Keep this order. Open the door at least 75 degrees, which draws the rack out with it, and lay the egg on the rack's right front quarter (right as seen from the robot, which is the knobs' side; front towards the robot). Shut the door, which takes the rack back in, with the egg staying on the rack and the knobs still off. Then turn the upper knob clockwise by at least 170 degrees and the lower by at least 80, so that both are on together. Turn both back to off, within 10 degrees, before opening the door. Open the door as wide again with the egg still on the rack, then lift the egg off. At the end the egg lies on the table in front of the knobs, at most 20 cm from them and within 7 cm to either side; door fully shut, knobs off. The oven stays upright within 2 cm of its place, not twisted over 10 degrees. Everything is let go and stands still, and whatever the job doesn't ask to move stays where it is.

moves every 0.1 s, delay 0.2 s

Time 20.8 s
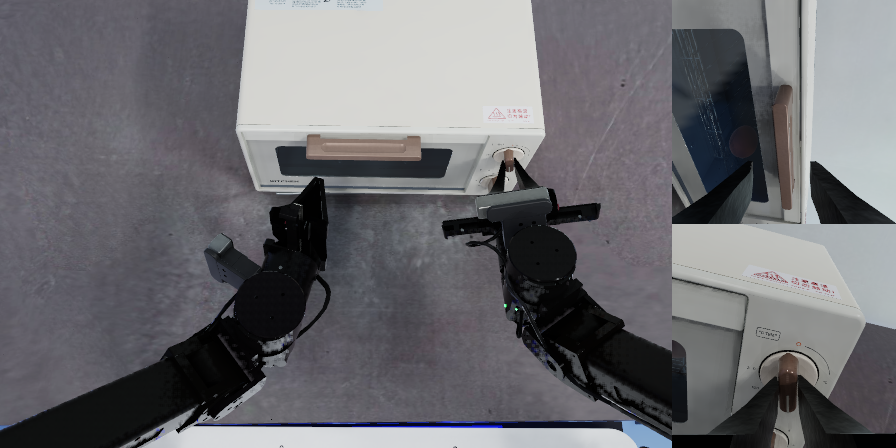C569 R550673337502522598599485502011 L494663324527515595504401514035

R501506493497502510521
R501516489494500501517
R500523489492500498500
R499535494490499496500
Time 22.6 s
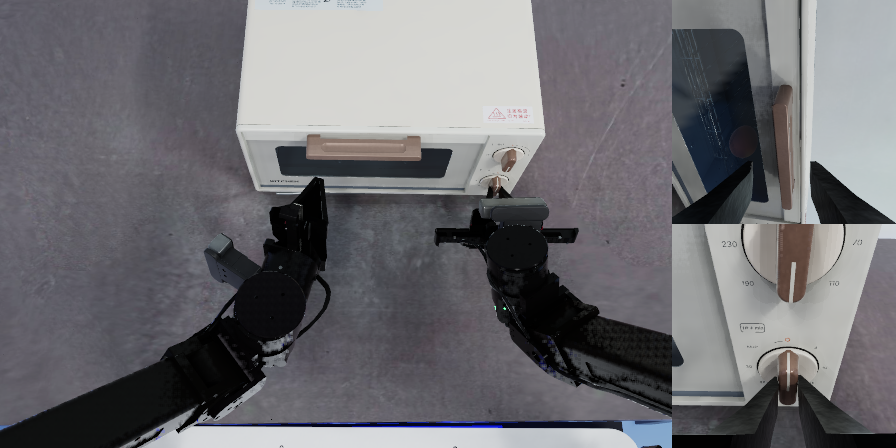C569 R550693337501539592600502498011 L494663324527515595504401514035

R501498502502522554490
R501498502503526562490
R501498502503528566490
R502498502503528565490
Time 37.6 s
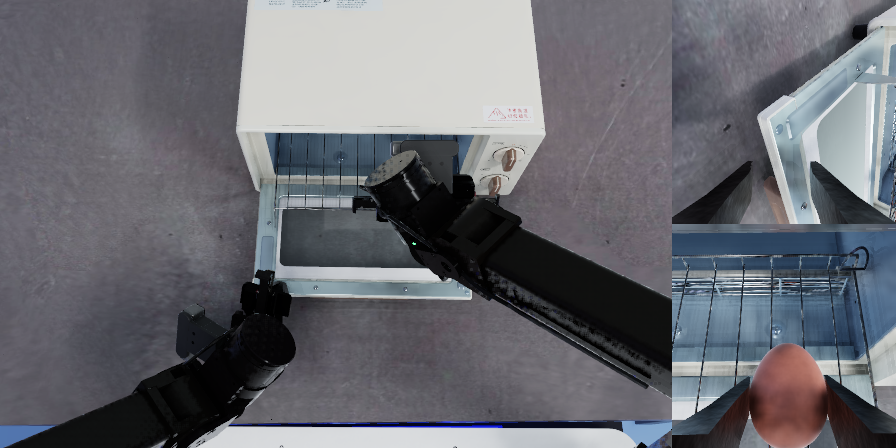C569 R524688338502573569600501497042 L480701303521565573519424562035

R499481489
R502475486 L498499500
R519481478500497499490 L498499500
R535489472500495498490 L497499501
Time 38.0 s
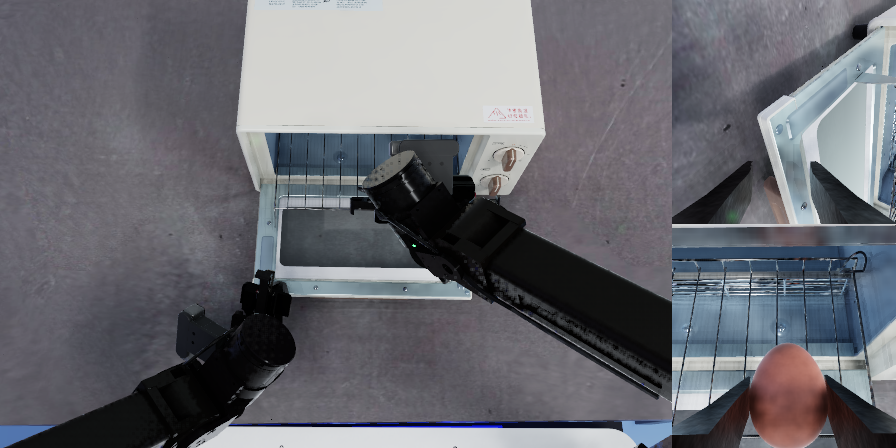C569 R524684335501573568600502497042 L480701303521565573519424562035

R548500467500491498490 L497499501
R551507466500488499490 L498499500
R544517469500488499490 L498499500
R535523472501488499490 L498499500
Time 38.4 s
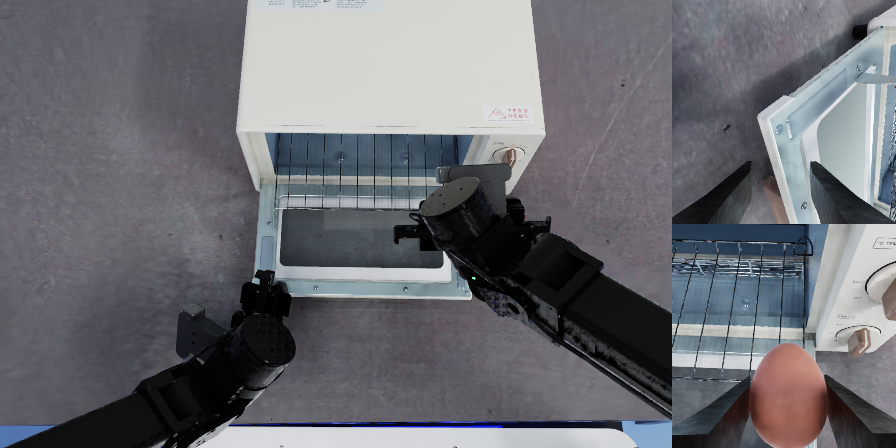C569 R538681325497573568600501504042 L480701303521565573519424562035

R528532474501488499490 L497499501
R526533477501489500490 L497499501
R518527483501491501490 L498499500
R512519489502493501490
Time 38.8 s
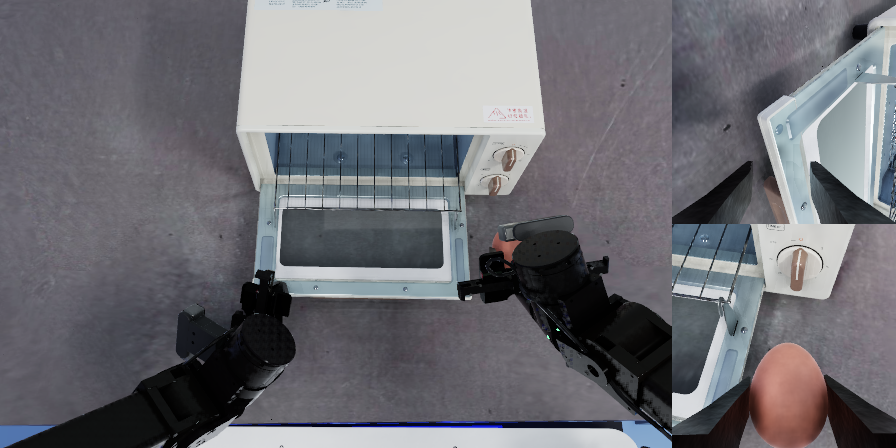C569 R553691313489574567599501516042 L480701303521565573519424562035

R504508495502495500490 L498499500
R500502499502497500490 L497499501
R498498501 L497499501
hold
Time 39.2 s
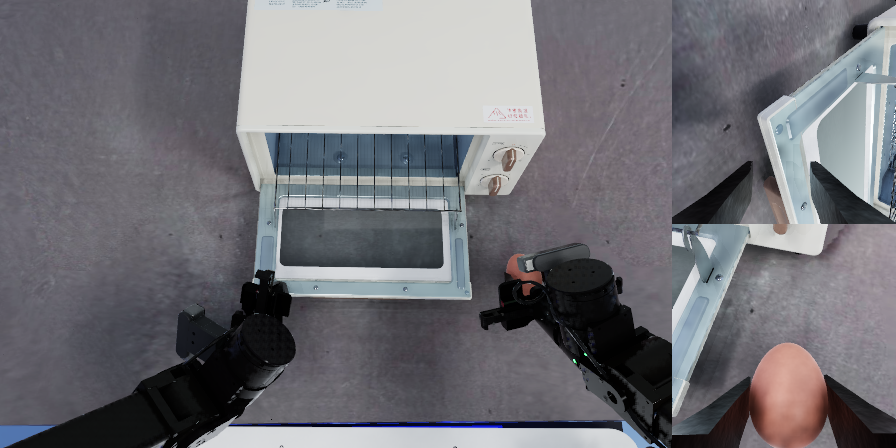C569 R558698309484574566598501522042 L480701303521565573519424562035

hold
hold
hold
hold
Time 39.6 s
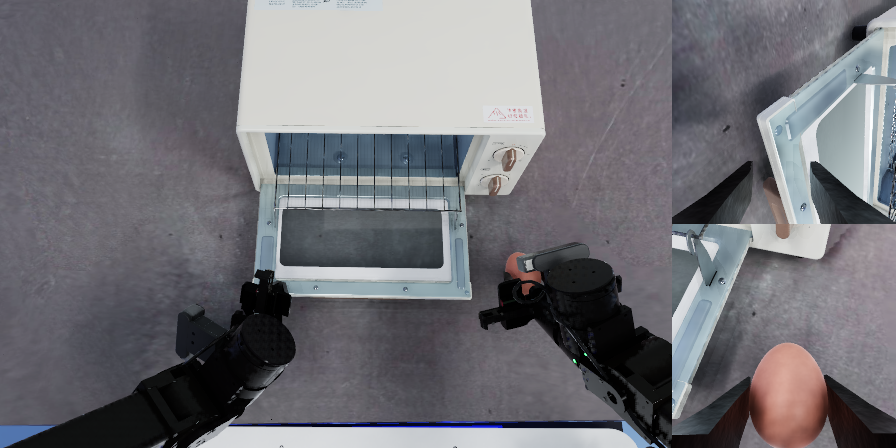C569 R557698310483573566597502523042 L480701303521565573519424562035

hold
hold
hold
hold
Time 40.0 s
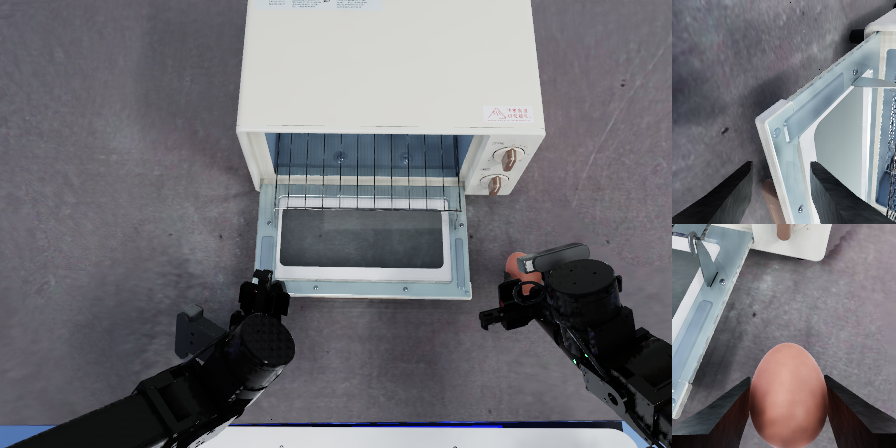C569 R557698310483573567597501523042 L479701303520565574519424562035

R500508500 L500498504
R500515500 L500496508
R501519501 L502491512
R500518503 L503487514
R499514503 L503474513
R499510502 L503459515
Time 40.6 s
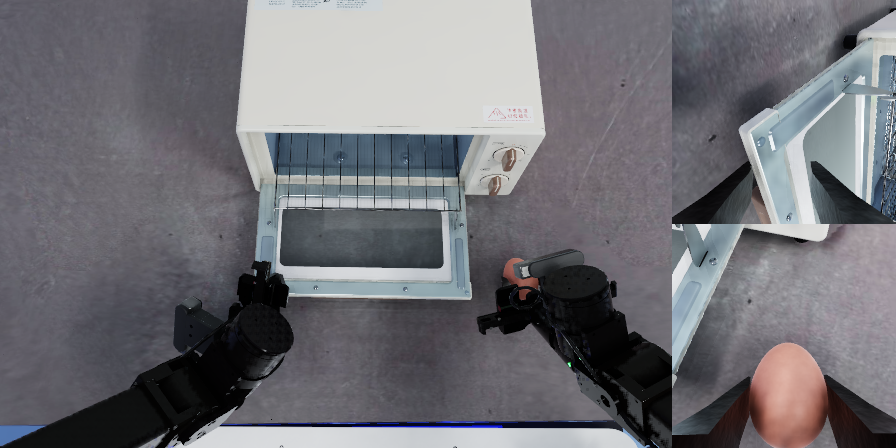C569 R558704309484573566597501523042 L479700305519566573519425563035

R500505502 L502448520505498498505
R500502501 L502445526507498497505
R500501500500500500530 L502445531507498497507
R500501500500500500530 L502447533507498498500
